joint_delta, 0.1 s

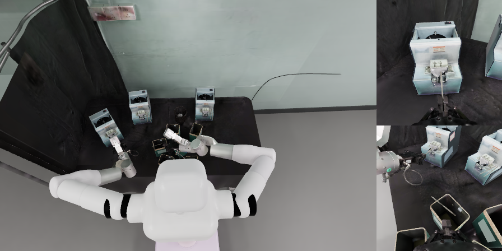R joints 68 38 -93 -111 70 26 -10, 380 94 161, 32 74 -59, 92 -39 1, 0. L joints -58 67 109 -112 -81 -33 74, 421 397 96, 77 48 -42, 53 -85 -1, 2. Camera -128 -20 1319, 48 -2 -88, -1 -100 1

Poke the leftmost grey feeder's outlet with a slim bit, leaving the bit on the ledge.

L487482490494484523505498
